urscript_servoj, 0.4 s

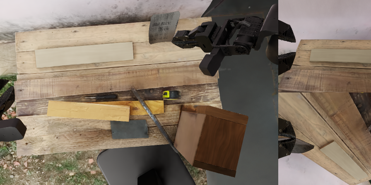R joints -45 -89 66 -84 7 -37 23, 452 -444 114, 50 41 -76, 70 32 63, 2. L joints -97 54 -105 -124 5 46 -29, 567 115 206, 64 -29 -71, -65 29 -70, 24. Camera 305 -210 758, 7 -4 -100, -50 -87 0
servoj([-0.7809, -1.5528, 1.1557, -1.4597, 0.1262, -0.6387, 0.3968]) # right
rq_move(249) # right
servoj([-1.6883, 0.9404, -1.8247, -2.1723, 0.0883, 0.8096, -0.5076]) # left
rq_move(191) # left

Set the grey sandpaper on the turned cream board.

servoj([-0.8173, -1.5054, 1.1404, -1.6164, 0.1374, -0.5198, 0.4815]) # right
rq_move(255) # right
